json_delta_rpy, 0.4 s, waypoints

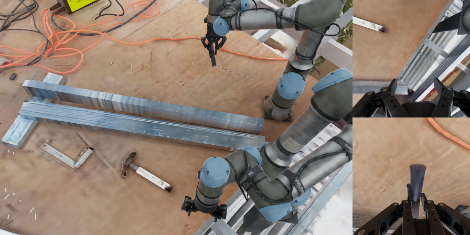R 386 -459 149, -7 28 -96, -97 -23 1, 27. L 339 420 253, 0 19 -98, -100 5 0, 88. Camera 393 636 1287, 9 -50 -86, -99 -17 0

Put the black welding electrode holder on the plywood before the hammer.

{"right": {"position": {"x": 119.1, "y": 198.5, "z": 22.8}, "rotation": {"roll": 0.6, "pitch": -0.2, "yaw": 11.3}, "grip": 0.00}, "left": {"position": {"x": 0.0, "y": -0.1, "z": -0.3}, "rotation": {"roll": 0.0, "pitch": -0.1, "yaw": 0.0}}}
